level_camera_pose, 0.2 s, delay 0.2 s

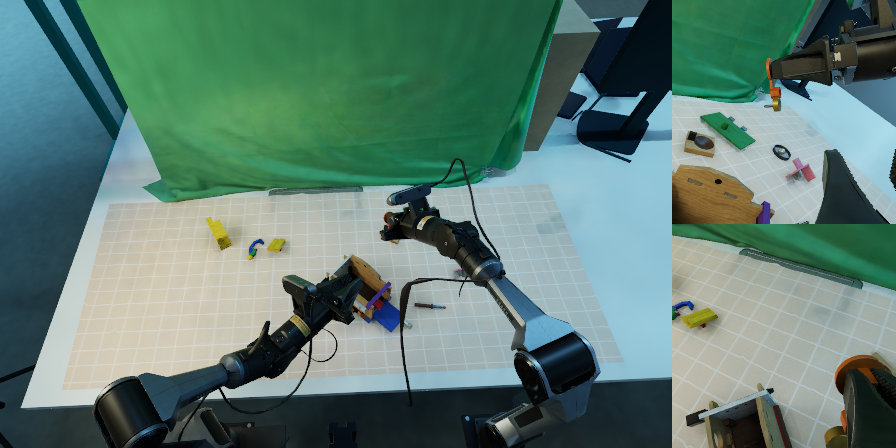R 116 787 542, -43 64 64, 87 11 48, 6. L 15 776 378, 70 4 71, 63 -51 -59, 31. Camera 1027, -2 83 56, 100 2 0
R529697386457564564587511548006 L504694344570504571563449441031

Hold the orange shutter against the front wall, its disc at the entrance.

R522691373447558562585537538000 L504693345570503571562450440031
